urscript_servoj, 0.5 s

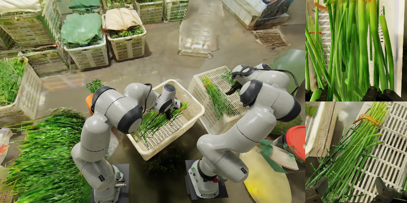R joints -52 27 19 -110 13 141 -90, 567 -627 134, 26 18 -95, 69 -72 5, 88. L joints -48 24 3 -124 -3 146 15, 398 -98 62, -2 0 -100, -85 -53 2, 54. Camera -186 37 1144, 56 -3 -83, -6 -100 0
servoj([-0.9010, 0.4708, 0.3252, -1.9266, 0.2272, 2.4683, -1.5678]) # right
rq_move(0) # right
servoj([-0.8447, 0.4190, 0.0550, -2.1559, -0.0593, 2.5501, 0.2669]) # left
rq_move(98) # left

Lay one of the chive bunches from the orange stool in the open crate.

servoj([-0.9425, 0.5687, 0.2736, -1.7577, 0.2448, 2.4182, -1.5261]) # right
servoj([-0.7395, 0.6093, -0.0535, -2.0881, -0.1813, 2.6520, 0.3726]) # left
rq_move(211) # left
